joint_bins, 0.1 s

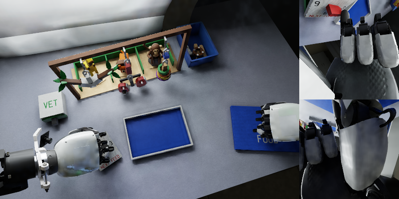R joints -94 -52 80 -39 83 -68, 309 -348 26, 0 0 -100, -24 -97 0, 17, tips 23 94 79, 27 55 84, 23 74 8, 41 72 -2, 58 70 -13. L joints 53 -50 60 69 -49 48, 348 178 58, -6 -2 -100, 6 -100 1, 92, tips 30 -133 70, 33 -17 82, 15 -76 6, 30 -74 -6, 46 -72 -18. Camera 225 27 636, 36 -7 -93, -20 -98 0

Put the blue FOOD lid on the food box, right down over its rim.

128 135 122 128 129 129 0 128 128 128 128 128 128 128 128 128 128 128 128 128 128 128 125 130 127 132 128 125 250 128 128 128 128 128 128 128 128 128 128 128 128 128 128 128
